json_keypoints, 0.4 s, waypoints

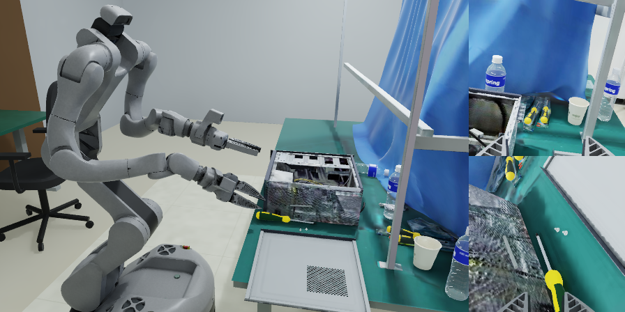R 554 -106 99, 81 29 -52, -31 -53 -79, 24. L 532 -71 286, 97 -8 -25, -4 -99 16, 58. Base. Camera 662 -1264 703, -16 93 -34, 99 17 0
{"right": {"points": [456.9, -141.2, 161.4, 560.6, -94.6, 117.0, 546.8, -118.4, 82.0]}, "left": {"points": [415.6, -62.0, 315.4, 530.0, -109.9, 292.0, 533.1, -32.8, 279.8]}, "base": [0.0, 0.0, 0.000]}

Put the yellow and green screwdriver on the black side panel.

{"right": {"points": [438.7, -126.7, 158.2, 518.4, -65.3, 89.3, 516.7, -103.0, 67.5]}, "left": {"points": [415.0, -61.6, 313.7, 529.4, -111.0, 292.1, 533.2, -32.2, 279.8]}, "base": [-0.1, 0.0, 0.001]}
